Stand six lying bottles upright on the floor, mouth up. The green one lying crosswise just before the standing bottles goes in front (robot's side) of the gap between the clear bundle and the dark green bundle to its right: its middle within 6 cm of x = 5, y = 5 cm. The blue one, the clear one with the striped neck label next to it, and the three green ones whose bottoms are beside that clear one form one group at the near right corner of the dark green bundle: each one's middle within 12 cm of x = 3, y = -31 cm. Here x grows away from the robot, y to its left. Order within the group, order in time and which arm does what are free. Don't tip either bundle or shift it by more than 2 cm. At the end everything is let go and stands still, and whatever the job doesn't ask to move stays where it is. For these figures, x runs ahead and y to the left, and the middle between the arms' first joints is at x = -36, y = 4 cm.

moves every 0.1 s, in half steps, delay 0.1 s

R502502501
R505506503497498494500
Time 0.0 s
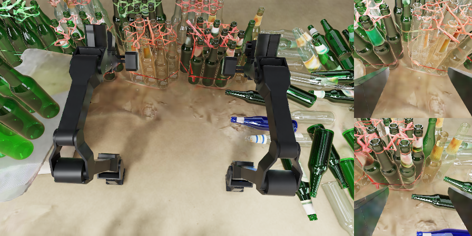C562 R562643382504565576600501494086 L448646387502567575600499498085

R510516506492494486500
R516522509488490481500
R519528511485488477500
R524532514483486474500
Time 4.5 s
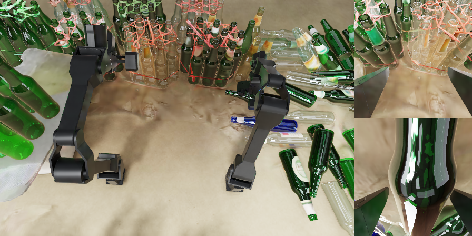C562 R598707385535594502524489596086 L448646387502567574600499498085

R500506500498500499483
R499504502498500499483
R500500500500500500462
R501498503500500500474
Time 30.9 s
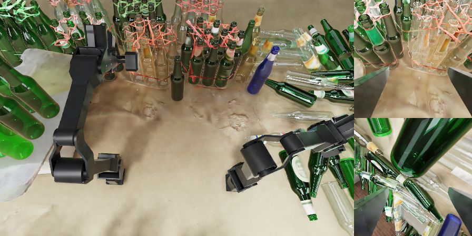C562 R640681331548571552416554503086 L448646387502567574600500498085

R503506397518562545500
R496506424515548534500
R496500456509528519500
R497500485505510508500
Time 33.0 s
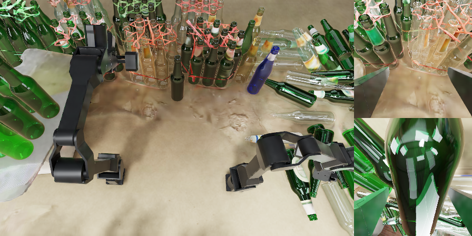C562 R645695318546577544413530539086 L448646387502567574600500498085

R504514505
R502508501502502501482
R500504500502502501482
R498502499499500502463
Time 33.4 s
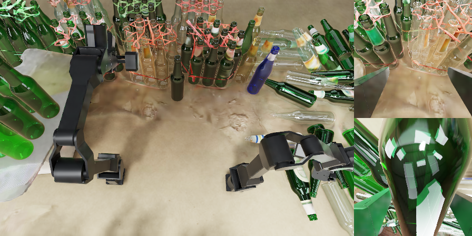C562 R646697318546577544413529540065 L448646387502567574600500498085

R500502500500500500472
R499502502500500500475
R498502499500500500476
R494492499500500500476
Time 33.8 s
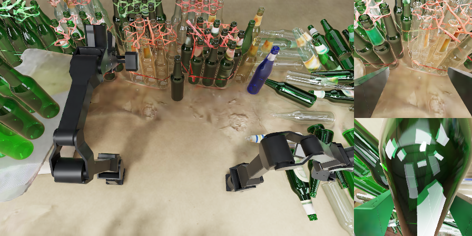C562 R646697318546577544413529540062 L448646387502567574600500498085

R489484496499500502476
R486474496494498494490
R490470497490494485490
R490470497484490476490
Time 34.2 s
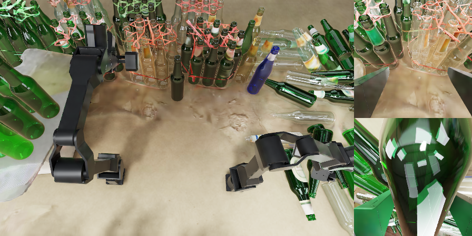C562 R643694317548578541413533538062 L448646387502567574600500498085

R489472498480488472490
R489472498477488468490
R488470500478488466490
R488472500475486467490
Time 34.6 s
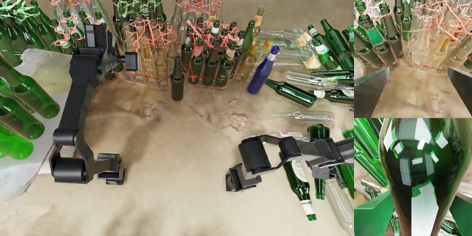C562 R641689317558574536418551526062 L448646387502567574600500498085

R489472503475486467490
R489472503475488467490
R487472502477488468490
R486474504477486468490
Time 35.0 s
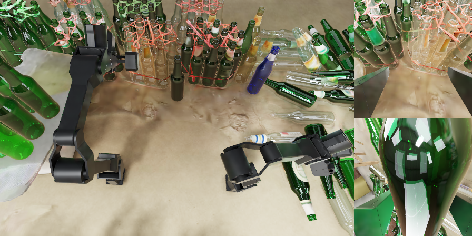C562 R638683318571564530432573506062 L448646387502567574600500498085

R487474506478486466490
R488472505476488465490
R488472505475488467490
R487472506477488468490
